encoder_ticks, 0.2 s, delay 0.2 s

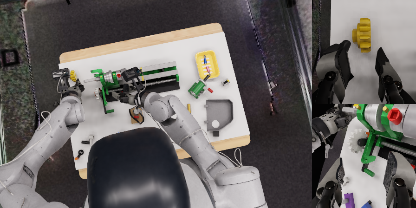R joints -81 -83 63 -99 -47 8 46, 410 50 158, 50 68 -54, 31 -72 -62, 58. L joints 47 -52 -17 -77 15 37 -9, 516 250 50, 70 3 -71, 3 -100 -1, 32. Camera 155 -49 1361, 14 -3 -99, -20 -98 0
1125,1106,2762,918,1514,2139,2571,58,2585,1455,1854,1175,2223,2467,1946,32

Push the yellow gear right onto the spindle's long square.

1125,1106,2762,918,1514,2139,2571,58,2593,1431,1828,1215,2246,2444,1937,31
